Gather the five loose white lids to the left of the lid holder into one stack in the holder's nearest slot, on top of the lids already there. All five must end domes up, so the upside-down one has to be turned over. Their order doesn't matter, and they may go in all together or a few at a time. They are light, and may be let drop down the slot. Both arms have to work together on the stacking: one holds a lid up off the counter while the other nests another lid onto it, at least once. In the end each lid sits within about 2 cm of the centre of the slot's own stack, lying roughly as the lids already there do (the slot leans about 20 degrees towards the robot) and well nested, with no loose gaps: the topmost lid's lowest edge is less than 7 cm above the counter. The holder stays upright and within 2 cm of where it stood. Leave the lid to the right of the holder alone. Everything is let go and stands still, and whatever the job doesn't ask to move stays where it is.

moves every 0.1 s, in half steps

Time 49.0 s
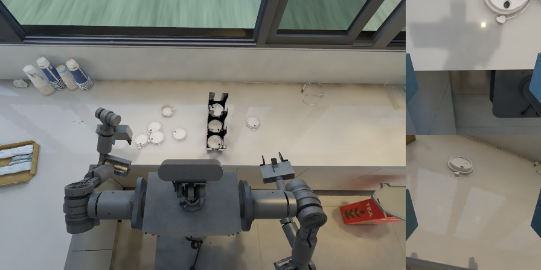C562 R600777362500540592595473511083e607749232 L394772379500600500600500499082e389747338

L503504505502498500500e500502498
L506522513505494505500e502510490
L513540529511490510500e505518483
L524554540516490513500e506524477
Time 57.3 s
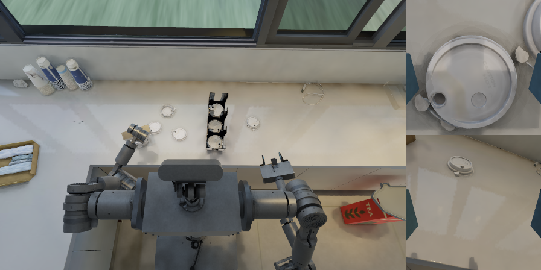C562 R600777362500540592595473511083e607749232 L408802405487593534593500536082e398758325

L541492545515500507500e491484527
L555494558521502510500e490476537
L559498559523502510500e489472541
L556500552523502510500e489470541
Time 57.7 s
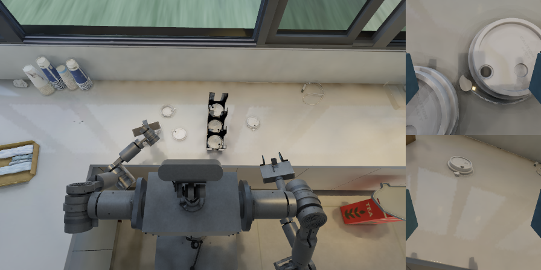C562 R600777362500540592595473511083e607749232 L421801417482585549593499536082e396753333

L546504542521504510500e492472537
L531506532517504507500e491478527
L517504517512502504500e495486515
L505500507e497494506
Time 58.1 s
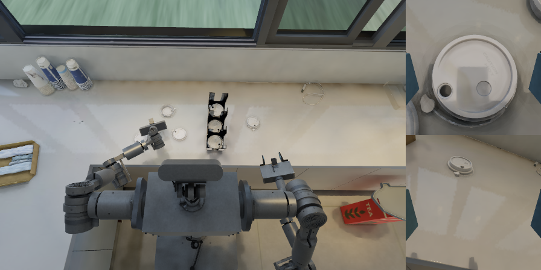C562 R600777362500540592595473511083e607749232 L427802423479579558594499534082e395749338

hold
hold
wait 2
L501512506e499494506
L497532518e497486516
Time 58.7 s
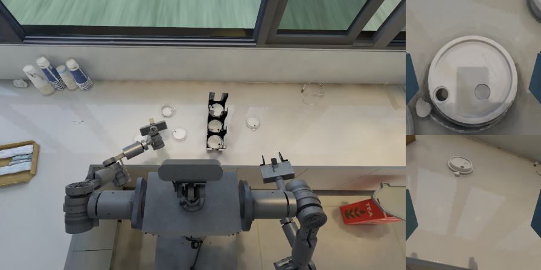C562 R600777362500540592595473511083e607749232 L427804424480579558594499534082e395748339

L491534519e495484517
L492516509e496490510
L499502504
hold
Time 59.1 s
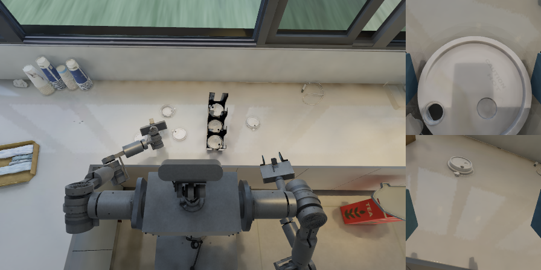C562 R600777362500540592595473511083e607749232 L426807426479579558594500534082e394746341

hold
hold
hold
L500500500500500500487
L500500500500500500487
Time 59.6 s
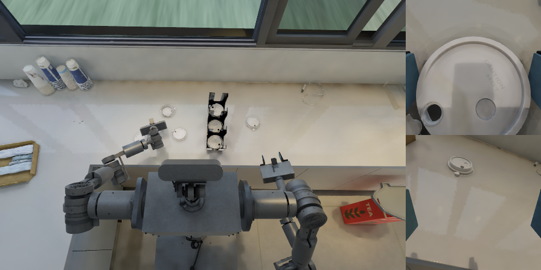C562 R600777362500540592595473511083e607749232 L426807426479579558594500534077e394746341

L498500500500500500493
L500500500500500500493
L500500500500500500493
L500466500
L500432500
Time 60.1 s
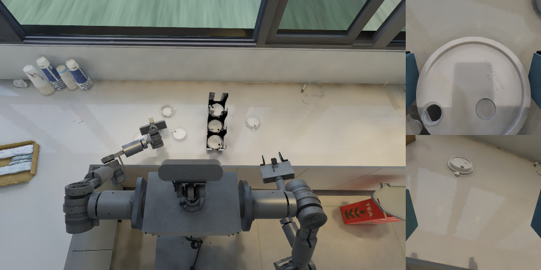C562 R600777362500540592595473511083e607749232 L426805425479579558594499535077e394746341

L493438493
L487460484e500524476
L492480488e510526475
L501500492
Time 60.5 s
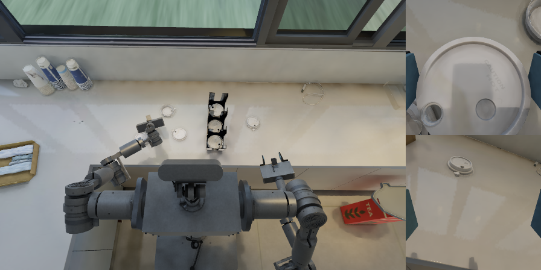C562 R600777362500540592595473511083e607749232 L424794424479578559594499534077e393748339

hold
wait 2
L495504479502492502490e504512488
L486508437509478508490e513536462
L486510427511476506490e514542454
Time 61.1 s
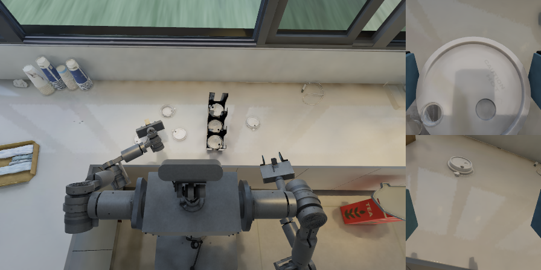C562 R600777362500540592595473511083e607749232 L421795416470575559590501544077e394751335

L497508459506488501490e506522475
L502504490
hold
hold
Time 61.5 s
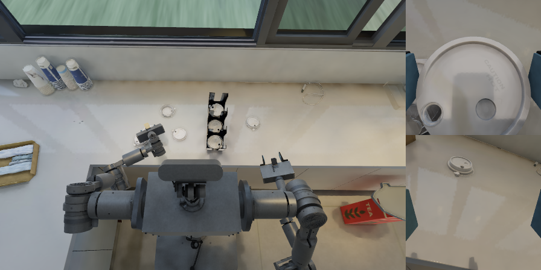C562 R600777362500540592595473511083e607749232 L421796413468574559588500547077e394754332

hold
L490504476501494504490e498510488
L472510422509484508490e491532454
L463514382515476509490e486546427
L472512400511480506490e490536438
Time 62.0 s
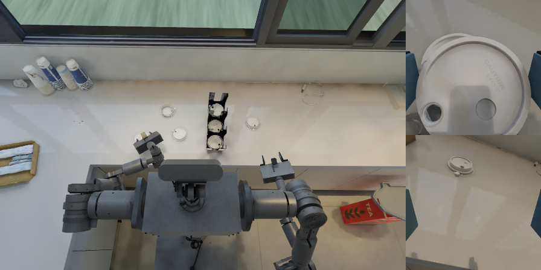C562 R600777362500540592595473511083e607749232 L416797397457568560581500558077e393760324

L490504460504492501490e496514473
L500502490
hold
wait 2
L492502511502500502490
